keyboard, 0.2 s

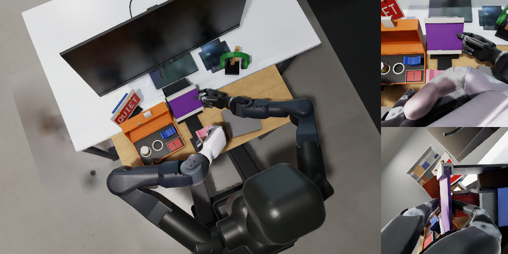R 17 1340 403, -98 -15 -13, -20 74 64, 15, tips 15 98 169, 16 131 184, 0 92 117, -19 97 120, -36 104 117. L 65 1165 202, -27 81 52, 89 1 45, 82, tips -8 73 167, -6 168 175, 10 97 113, 24 100 112, 41 104 109. Camera 1456, 0 98 20, 100 0 0

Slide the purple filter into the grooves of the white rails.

R> d6 w3 z8 L> z4
